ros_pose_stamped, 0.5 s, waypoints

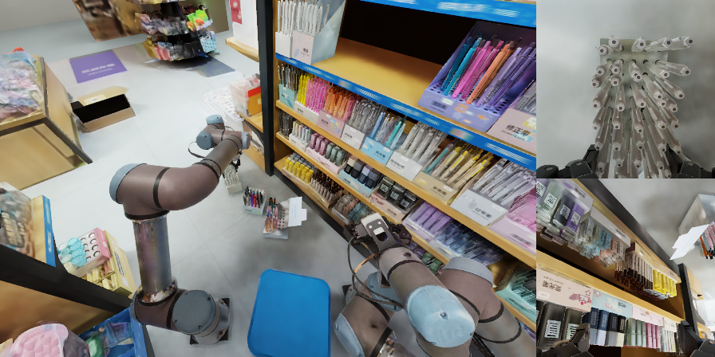R 150 -230 423, 86 -12 -50, 11 99 -5, 88. L 642 228 137, -25 -8 -97, 33 -94 0, 67. Camera -129 68 966, 65 -4 -76, -9 -100 -3
right_pose: {position: {x: 0.1505, y: -0.2298, z: 0.4227}, orientation: {x: 0.037, y: 0.864, z: -0.049, w: 0.499}}
right_gripper: {position: 0.0875}
left_pose: {position: {x: 0.6424, y: 0.2285, z: 0.1365}, orientation: {x: 0.977, y: 0.167, z: -0.129, w: 0.021}}
left_gripper: {position: 0.0673}

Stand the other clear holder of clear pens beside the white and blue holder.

right_gripper: {position: 0.0876}
left_pose: {position: {x: 0.6439, y: 0.2377, z: 0.1367}, orientation: {x: 0.990, y: 0.037, z: -0.132, w: 0.004}}
left_gripper: {position: 0.0272}
